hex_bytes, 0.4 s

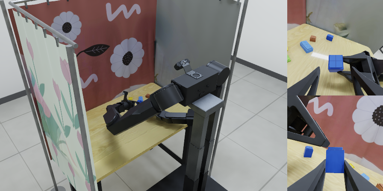R -12 1168 1588, -85 -21 49, 53 -33 78, 31. L -60 1142 1575, 70 22 68, 71 -31 -63, 57. Camera 1269, 0 56 83, 100 0 0

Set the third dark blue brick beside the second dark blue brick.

800800800800800800FFF8057FE84C8078037FC6C9
